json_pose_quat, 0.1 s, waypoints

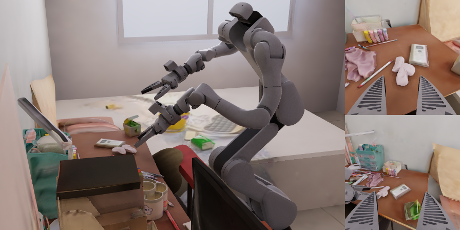R 411 -223 220, 89 22 -40, 24 -97 0, 119. L 531 -19 64, 68 -31 -66, -42 -91 -1, 87. Camera 988 1681 835, -33 -88 -34, -94 35 0
{"right": {"position": [0.411, -0.223, 0.220], "rotation": [0.068, -0.831, -0.100, -0.542], "gripper": 0.119}, "left": {"position": [0.531, -0.019, 0.064], "rotation": [0.086, 0.889, -0.197, 0.404], "gripper": 0.087}}

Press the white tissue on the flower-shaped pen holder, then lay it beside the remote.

{"right": {"position": [0.411, -0.224, 0.221], "rotation": [0.067, -0.833, -0.104, -0.539], "gripper": 0.120}, "left": {"position": [0.512, -0.016, 0.086], "rotation": [0.089, 0.888, -0.203, 0.402], "gripper": 0.090}}
